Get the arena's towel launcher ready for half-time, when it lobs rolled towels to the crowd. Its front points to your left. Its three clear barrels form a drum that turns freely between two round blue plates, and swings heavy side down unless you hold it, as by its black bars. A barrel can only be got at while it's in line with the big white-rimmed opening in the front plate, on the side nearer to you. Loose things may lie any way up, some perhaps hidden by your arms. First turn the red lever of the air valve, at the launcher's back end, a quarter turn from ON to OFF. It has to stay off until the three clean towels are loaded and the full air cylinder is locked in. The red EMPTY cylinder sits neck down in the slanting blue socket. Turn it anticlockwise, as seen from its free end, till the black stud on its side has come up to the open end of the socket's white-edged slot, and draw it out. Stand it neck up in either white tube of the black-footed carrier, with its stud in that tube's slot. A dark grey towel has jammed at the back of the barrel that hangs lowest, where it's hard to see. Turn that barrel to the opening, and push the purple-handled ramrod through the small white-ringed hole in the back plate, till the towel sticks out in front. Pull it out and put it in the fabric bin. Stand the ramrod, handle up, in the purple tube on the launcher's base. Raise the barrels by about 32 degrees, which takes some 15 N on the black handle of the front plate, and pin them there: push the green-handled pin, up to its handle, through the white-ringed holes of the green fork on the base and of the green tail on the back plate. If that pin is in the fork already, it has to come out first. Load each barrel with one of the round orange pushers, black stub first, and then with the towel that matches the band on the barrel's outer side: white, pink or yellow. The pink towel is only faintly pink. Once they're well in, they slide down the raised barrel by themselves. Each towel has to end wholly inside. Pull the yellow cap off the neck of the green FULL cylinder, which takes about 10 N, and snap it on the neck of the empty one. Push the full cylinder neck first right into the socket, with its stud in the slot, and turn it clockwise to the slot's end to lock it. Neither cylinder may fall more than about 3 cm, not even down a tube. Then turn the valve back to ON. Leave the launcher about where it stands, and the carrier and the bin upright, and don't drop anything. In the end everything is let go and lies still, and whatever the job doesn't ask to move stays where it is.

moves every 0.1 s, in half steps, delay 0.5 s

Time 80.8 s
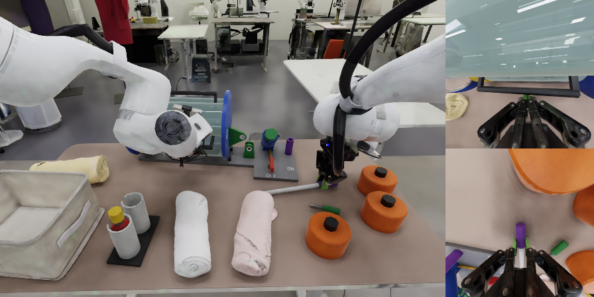C535 R581641393488599498515500401022e593512294 L471620415493568573599512499000e400514305

L501450508483500504500
L503454510481500504500
L504456515482500502500
L504462519484502502500
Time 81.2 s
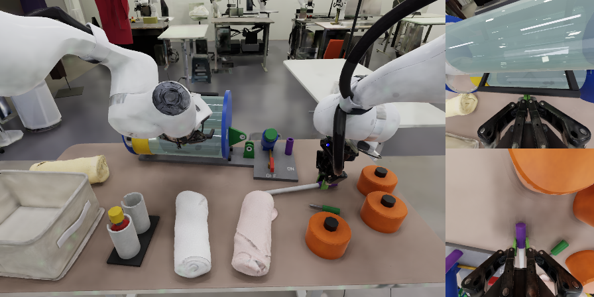C535 R581641393488599498515500401022e593512294 L471609415492573568599513498000e400511299

L503466521486502502500
L506472519486500502500
L506476517488500500500
L505484511492500499500
